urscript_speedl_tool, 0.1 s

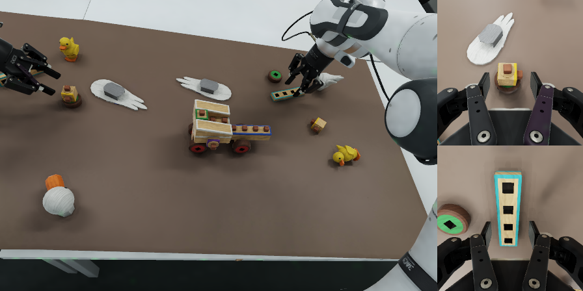R 366 672 678, -27 96 -9, 37 2 -93, 53. L -346 633 549, 75 67 3, 5 -2 -100, 59. Camera 714, 14 84 53, 99 -16 0

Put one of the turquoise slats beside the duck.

speedl(in_tool([0.000, 0.000, 0.000, -0.02, -0.02, -0.01]), a=5) # right
rq_move(99) # right
speedl(in_tool([0.000, 0.000, 0.000, 0.00, 0.00, 0.00]), a=5) # left
rq_move(82) # left
